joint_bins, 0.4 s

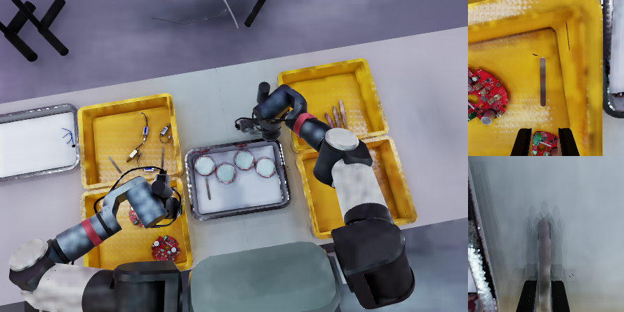R joints -75 -26 58 -39 -63 65 -147, 448 -149 18, 3 0 -100, 100 -2 3, 10. L joints -32 70 -46 -128 49 76 37, 209 241 90, 0 -2 -100, -20 -98 2, 19. Camera 69 33 1168, 25 -4 -97, -17 -99 -1

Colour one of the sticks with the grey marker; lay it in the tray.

128 129 128 130 128 127 128 138 120 100 116 174 115 115 146 115
